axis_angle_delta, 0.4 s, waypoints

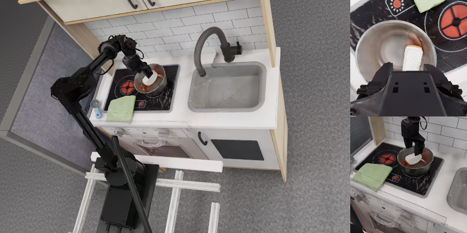R 348 26 141, -2 0 -100, 44 90 -1, 42. Camera -187 -507 914, 39 41 -83, 20 -91 -36

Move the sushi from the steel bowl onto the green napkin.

position: 0.2 -0.2 -3.4; rotation: 0.09 -0.14 0.99 0.1; gripper: 4.3
